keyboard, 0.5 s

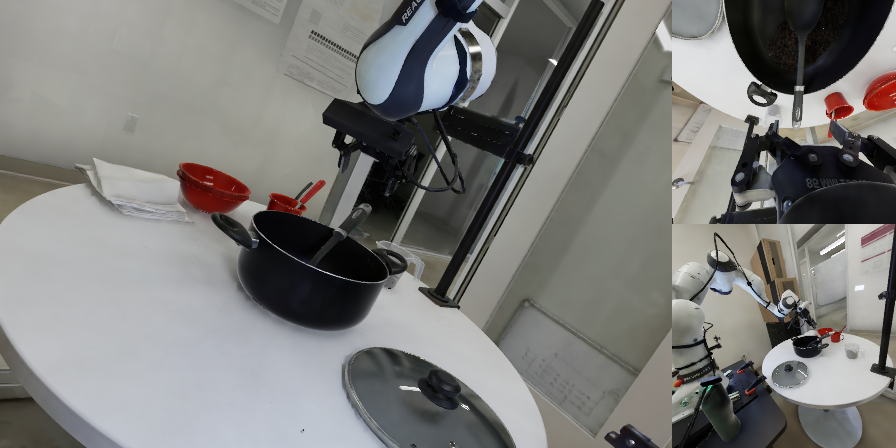R 102 105 785, 18 85 49, -93 -2 37, 88. Camera 321, 10 24 97, 92 -40 0

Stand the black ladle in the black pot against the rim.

> s1
